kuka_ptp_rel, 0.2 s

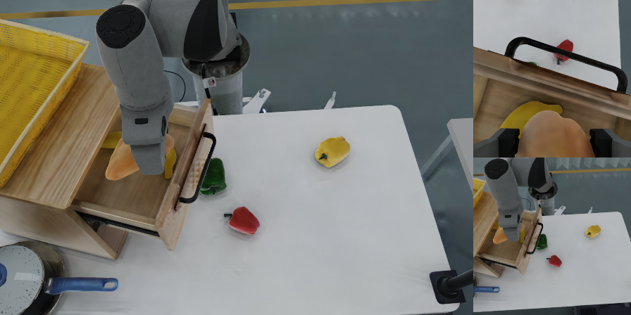R joints -20 4 9 -117 1 125 -54, 567 -114 333, 8 2 -100, 100 -5 8, 57. Camera 981 12 997, -48 2 -88, 9 100 -2

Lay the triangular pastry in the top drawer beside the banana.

PTP_REL {A1 -0.22, A2 2.31, A3 -0.75, A4 0.66, A5 -0.45, A6 1.71, A7 2.66}
GRIP(54.1)
